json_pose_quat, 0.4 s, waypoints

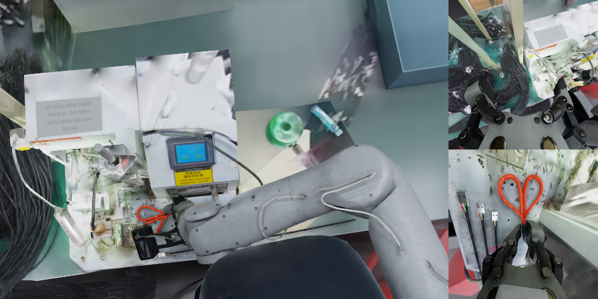R 302 132 13, 27 31 -91, 93 15 32, 8. L 354 454 360, 76 -31 -57, -37 -93 1, 121. Camera 186 39 1286, 19 -3 -98, -16 -99 0
{"right": {"position": [0.302, 0.132, 0.013], "rotation": [0.005, 0.618, 0.758, 0.209], "gripper": 0.008}, "left": {"position": [0.354, 0.454, 0.360], "rotation": [0.090, 0.871, -0.164, 0.455], "gripper": 0.121}}

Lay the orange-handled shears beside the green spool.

{"right": {"position": [0.296, 0.127, 0.019], "rotation": [0.003, 0.619, 0.758, 0.206], "gripper": 0.000}}
